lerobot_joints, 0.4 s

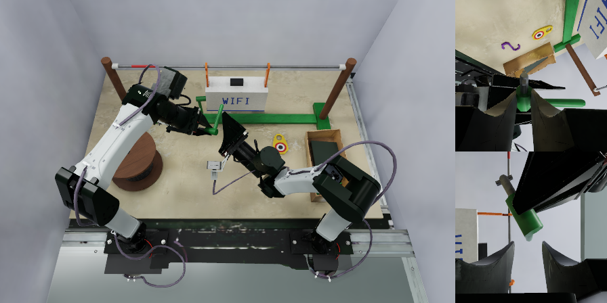R joints 51 94 34 76 0 -109, 309 18 277, 61 74 28, -41 0 91, 36. L joints -27 88 93 -68 18 -99, 280 67 259, 23 -46 -86, 88 -28 38, 19. Camera -171 11 957, 48 -1 -88, 0 -100 1
{"right_j1.pos": 51.5, "right_j2.pos": 94.3, "right_j3.pos": 34.3, "right_j4.pos": 76.2, "right_j5.pos": 0.4, "right_j6.pos": -109.0, "right_grip.pos": 41, "left_j1.pos": -26.7, "left_j2.pos": 88.3, "left_j3.pos": 92.8, "left_j4.pos": -68.4, "left_j5.pos": 18.1, "left_j6.pos": -98.9, "left_grip.pos": 22}

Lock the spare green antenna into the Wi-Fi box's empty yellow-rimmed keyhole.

{"right_j1.pos": 51.3, "right_j2.pos": 96.3, "right_j3.pos": 37.8, "right_j4.pos": 75.2, "right_j5.pos": 0.1, "right_j6.pos": -108.5, "right_grip.pos": 41, "left_j1.pos": -26.7, "left_j2.pos": 88.3, "left_j3.pos": 92.8, "left_j4.pos": -68.4, "left_j5.pos": 18.1, "left_j6.pos": -98.9, "left_grip.pos": 0}
